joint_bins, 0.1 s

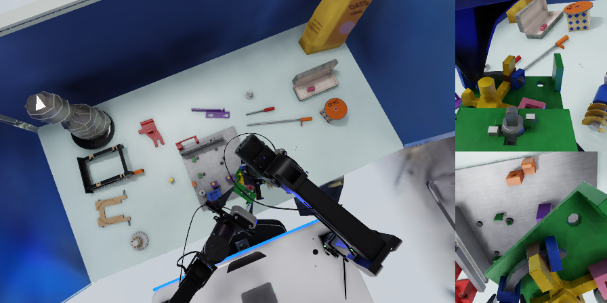R joints 28 100 96 -69 -7 131, 334 -108 178, 19 23 -95, -96 25 -13, 15. L joints -57 89 40 32 -7 15, 260 -69 156, 60 -74 -30, -80 -53 -27, 68. Camera 284 -35 968, 14 -6 -99, -37 -93 0

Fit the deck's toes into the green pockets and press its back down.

127 127 134 121 128 128 36 128 128 128 128 129 128 78
